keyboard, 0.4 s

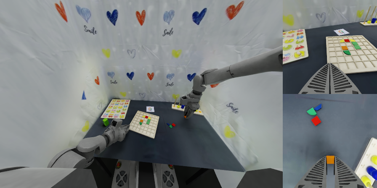R 389 537 476, 0 100 -1, -6 1 100, 22. L -105 556 391, 35 58 74, 90 1 -43, 0. Base. Camera 582, 0 54 84, 100 0 0

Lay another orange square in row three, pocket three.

R> a85 r4 w6 i1 e6 j1 x4
